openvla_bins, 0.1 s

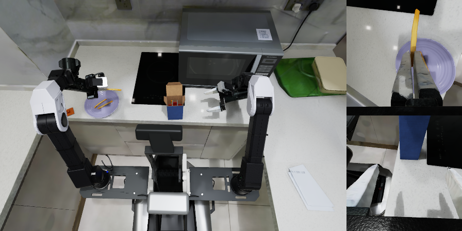R 170 -71 911, -93 20 30, -3 -87 49, 97. L -341 -129 893, 41 0 91, 11 99 -5, 6. Camera 888, -2 -49 -87

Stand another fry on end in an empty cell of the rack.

128 128 128 128 128 128 247 138 127 121 133 122 140 2
